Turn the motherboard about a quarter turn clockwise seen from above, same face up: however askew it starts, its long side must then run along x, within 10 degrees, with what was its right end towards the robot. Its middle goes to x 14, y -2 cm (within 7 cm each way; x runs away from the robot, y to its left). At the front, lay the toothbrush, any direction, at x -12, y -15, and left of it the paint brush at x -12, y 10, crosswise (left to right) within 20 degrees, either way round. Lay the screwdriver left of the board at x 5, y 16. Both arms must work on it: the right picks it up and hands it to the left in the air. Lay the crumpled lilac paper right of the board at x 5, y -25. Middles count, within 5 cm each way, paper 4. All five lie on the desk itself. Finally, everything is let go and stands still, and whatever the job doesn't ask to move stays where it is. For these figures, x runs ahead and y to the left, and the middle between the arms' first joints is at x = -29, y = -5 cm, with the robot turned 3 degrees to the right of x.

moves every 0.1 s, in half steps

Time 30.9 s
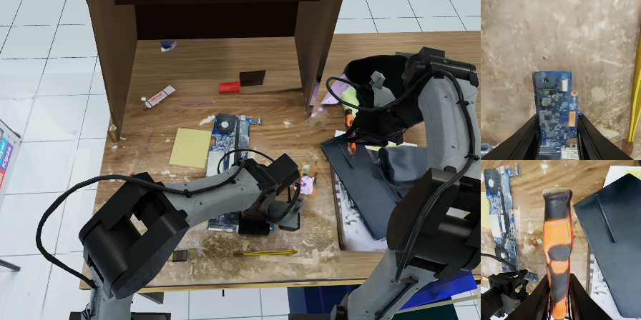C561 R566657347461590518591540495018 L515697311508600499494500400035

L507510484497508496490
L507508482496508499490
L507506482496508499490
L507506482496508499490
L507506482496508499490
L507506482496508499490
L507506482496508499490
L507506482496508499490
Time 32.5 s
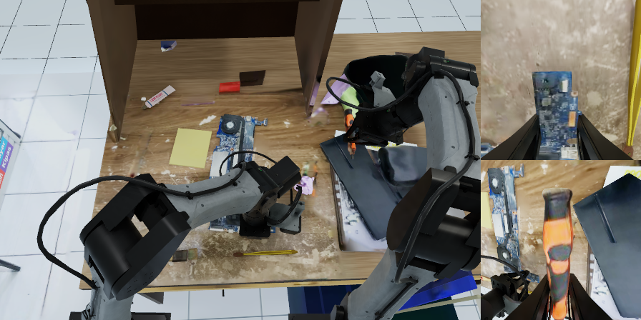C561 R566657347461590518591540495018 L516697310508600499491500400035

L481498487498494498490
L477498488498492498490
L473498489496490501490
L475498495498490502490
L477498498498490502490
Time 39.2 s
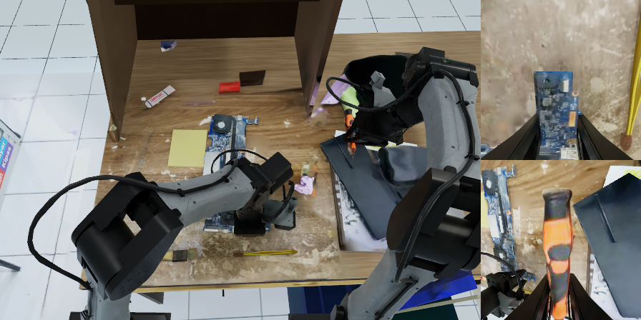C561 R566657347461590518591540495018 L513697310509600498497498400035

L507500503
hold
L502502500
L502506500
L500506500
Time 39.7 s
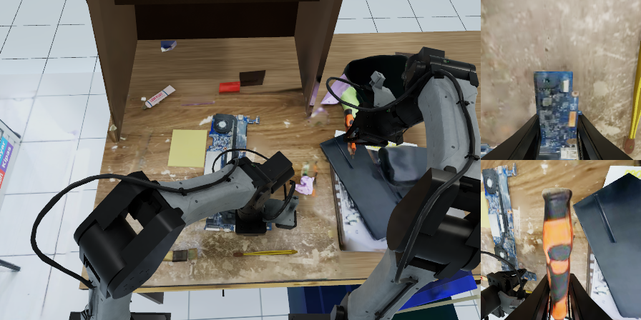C561 R566657347461590518591540495018 L514697311509600498497498400035

L500508498
L500506498
L497506496
L497506496
L497506496
L497506496
L497506496
L497506496
L497506496
L497506496
L497504496
L495506495
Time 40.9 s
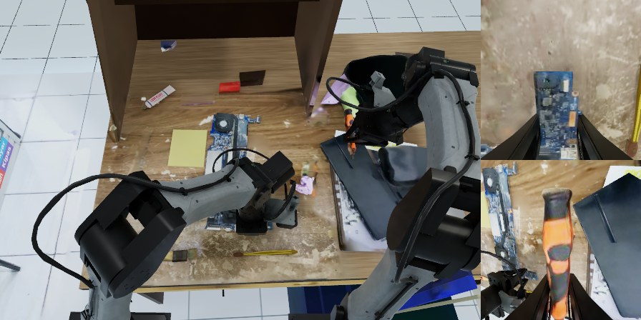C561 R566657347461590518591540495018 L514697311510599498497499400035

L495504495
L495504495
L495504495
L495504495
L495504495
L495504495
L495500495
L495496495
L495496495
L495496495
L495496495
L495496495
L495496497
L495496497
L498496498
L498496498
L500496498
L498496498
L500490498
L500486500
L500488502
L503490504
L503490504
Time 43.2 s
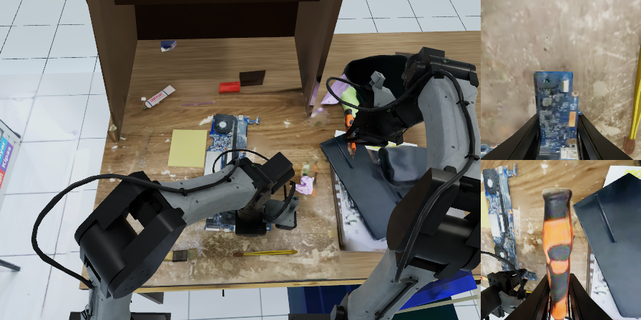C561 R566657347461590518591540495018 L514697311509600498496498400035

L503490504
L503490504
L503490504
L503490504
L503490504
L503490504
L505490505
L505490505
L505492507
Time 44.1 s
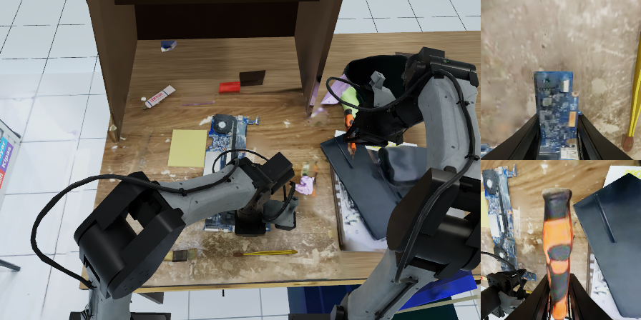C561 R566657347461590518591540495018 L513697310508600498496498400035

L505492507
L505492507
L505492505
L505494505
L505496505
L503498504
L503498504
L503498504
L503498504
L503498504
L503498504
L503498504
L503498504
L502498502
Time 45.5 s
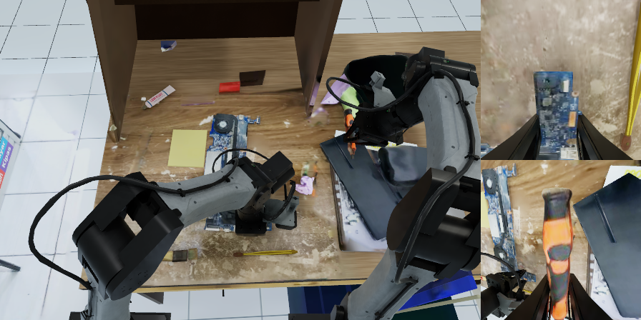C561 R566657347461590518591540495018 L514696311509600498496498400035

hold
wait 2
L500498502500500500514
L500498502500500500513
L500496500500500500524
L497502494498500500513
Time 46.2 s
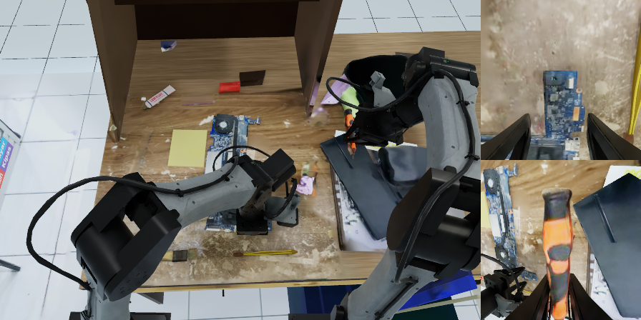C561 R566657347461590518591540495018 L515695312510599500496500400056

L499496496496500503506
L504486499
L507460505
L507444507
L496432509493488495500
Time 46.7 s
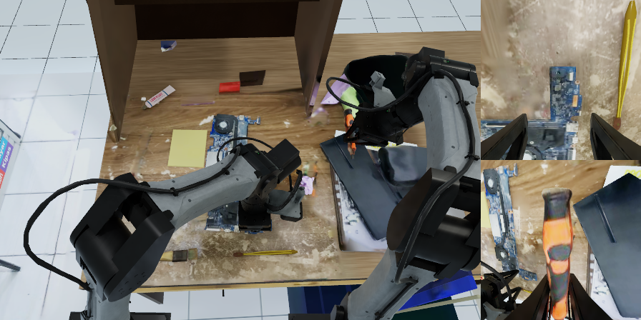C561 R566657347461590518591540495018 L516686313509600499496499400059

L484424511488476488500
L465430519476452478491
L457440530464434472491
R483502497501500504490 L452456535455426468495
R466504494499498508490 L454464535453424464500
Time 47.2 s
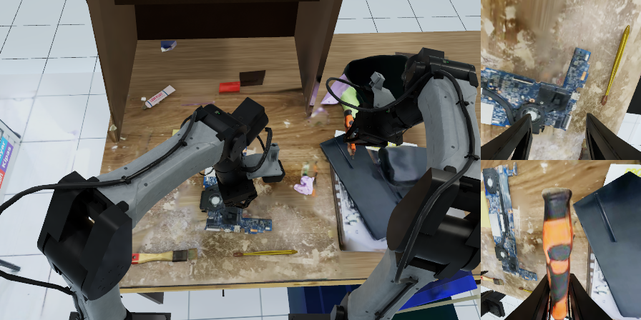C561 R566658347461590517591541495018 L505672321523597492530485406051

R426510485499496516490 L458466536452424460500
R385508481502494522490 L462460538452422458500
R355506474501494528490 L465456541452422458500
R346504470500496533490 L465454543451422456500
R346506470498498533490 L466456545451422456500
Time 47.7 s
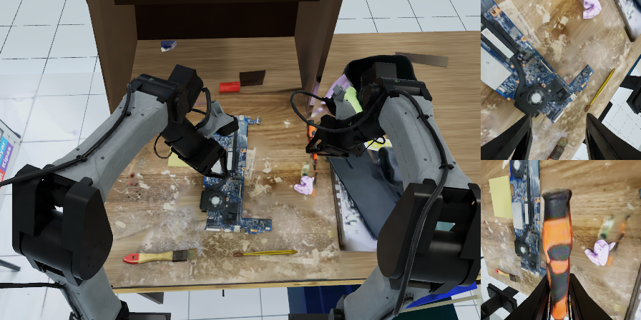C561 R542662343449585516586552501018 L493663333550586489565455439051

R345508466494500534490 L466460545449422457500
R345508464492500534490 L466462547449422457500
R346508461490502534490 L466464549447422455500
R357508461488502535490 L492488536452434460500
R367508462486500533490 L521508525459446465500
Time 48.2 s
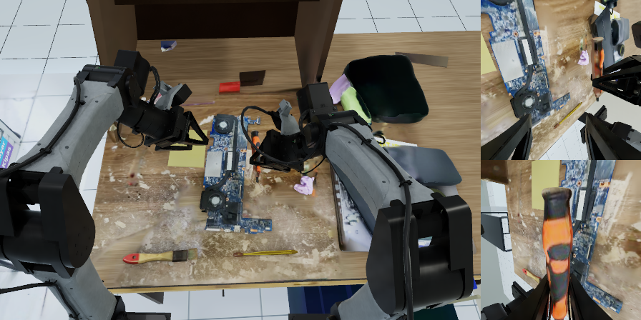C561 R511666338433573514574567506018 L484656345570571504571431485051

R392506465485502529490 L533524500465466474500
R409504468486502523490 L529530480464480482500
R438502475486502515490 L525522479475492488500
R458498481489502508490 L519516480482498491500
R478498490495502505490 L515518481486500490500
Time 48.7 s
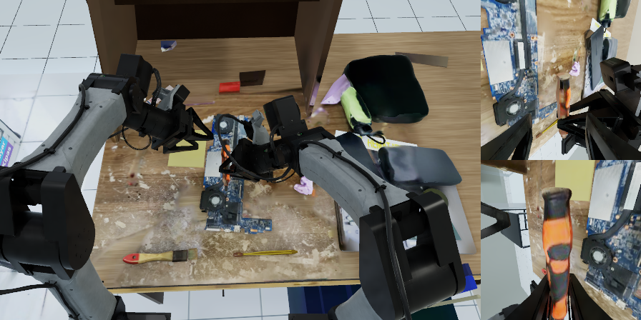C561 R496667334426566511567575502018 L486657346574567506567426501051

R486500492 L513518481488500492500
R493502493 L513518481488502492500
R493498495 L513516481488502492500
R493498497 L510514486491502494500
R493498497 L506512491493502497500
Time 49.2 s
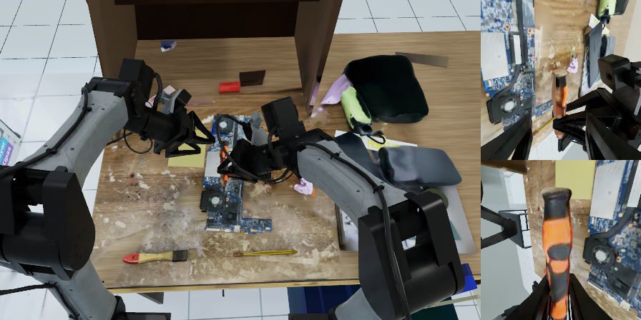C561 R496668333425566511566575500018 L488658344576565503565424503051

R495498497 L503508495
R497498496 L502508498
R498496498 L500508500
R498496498 L500508500
R500496498 L500506500
L500506500
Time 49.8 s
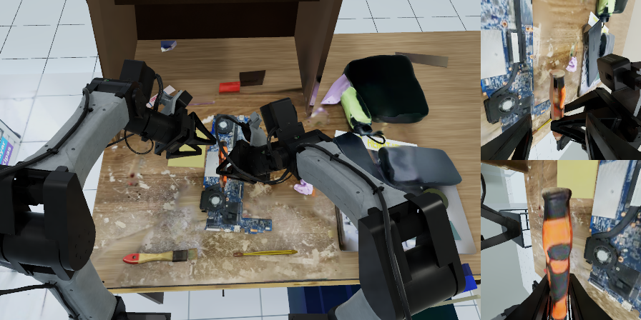C561 R495668333425565511566575501018 L488658343576565503565424503051

L500506500
L498506502
L498506502
L498506502
hold
hold
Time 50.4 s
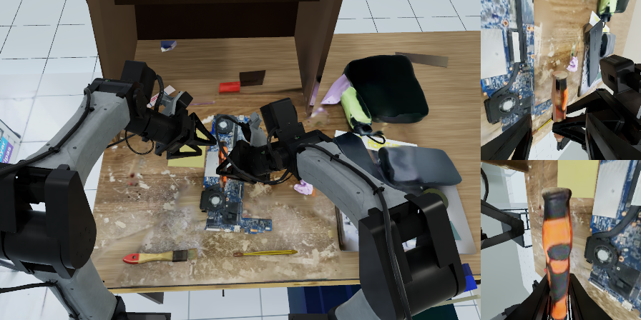C561 R495667333425565511566575501018 L488659344576565502565424504051

hold
L514512501
L529524501
L544540498
L548548495494498501500
L536542495492496501500
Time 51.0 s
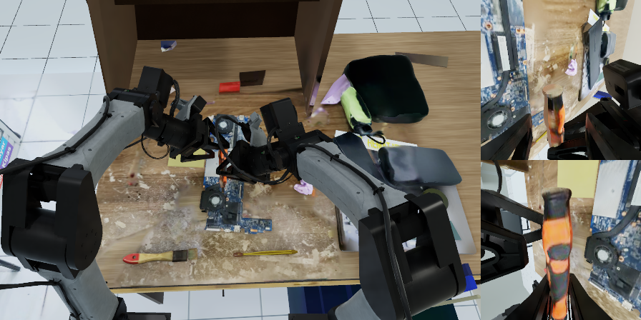C561 R495667333425565511566575501018 L496664344577564502564423501051

L524532498492494503500
L508518501496494503500
L502512500
L498508500
L498504500
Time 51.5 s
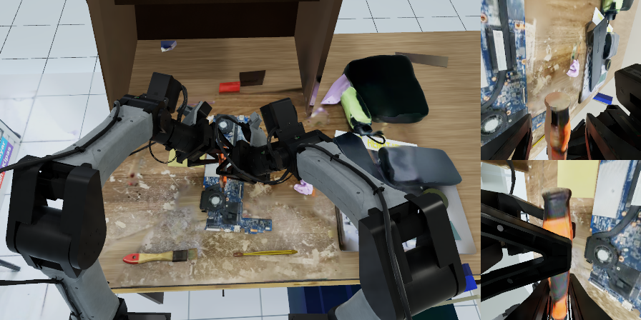C561 R495667333425565511566575501018 L498667343577564502564423504051

L498502502
L498502502
L498502500500500502460
L498502500500500502460
L500500500500500502472
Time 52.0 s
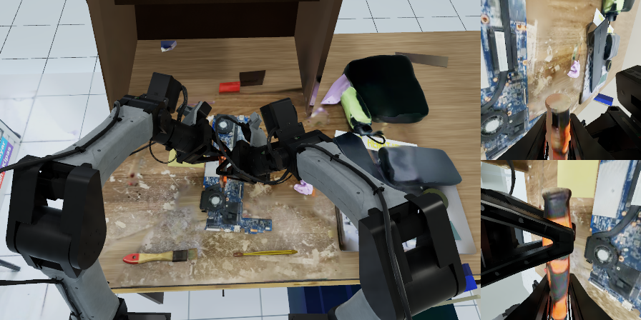C561 R495667333425565511566575501018 L498668344576564502564424505021

L498500500500500502481
L498500500500500502481
L498500500500500502481
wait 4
R500500502500500500529
R500500502500500500529
R498500500500500500522
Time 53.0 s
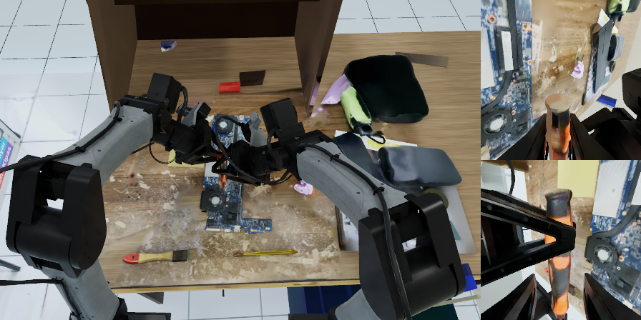C561 R495667333425565511566576501046 L497669344575567503566425505021

L504492501
L506492501501502494490
L506492501501502494490
R512490500 L506492501
R526480499 L504492501
R562460495 L486494501503508508490
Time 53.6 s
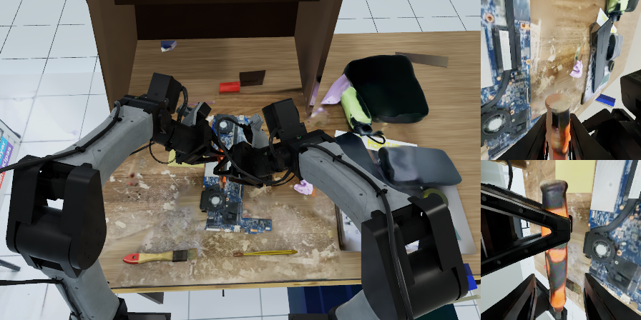C561 R498667331426566508566575498046 L497668343575566502566425505021

R594442503 L467494500506512521490
R616432513513498494500 L420504507514522544490
R622430520521494484500 L381518514522530563490
R626442521526492465500 L347546522528538576490
R633454524529492448500 L332566525532542584490
